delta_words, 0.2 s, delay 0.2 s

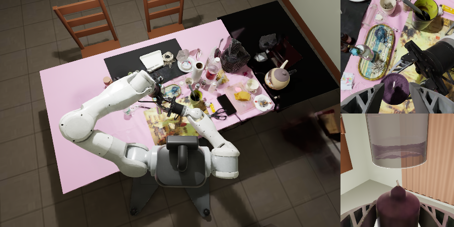R -57 1065 430, -93 -22 30, -30 -5 -95, 38. L -53 943 430, 29 93 24, 65 -1 -76, 28. Camera 1272, 1 95 31, 100 -1 0

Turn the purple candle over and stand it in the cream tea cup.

R right 97 up 7 near 1 tipnear 25 cw 6 tipleft 12 close 18 L right 45 down 19 away 11 tipnear 1 ccw 3 tipleft 2 open 1
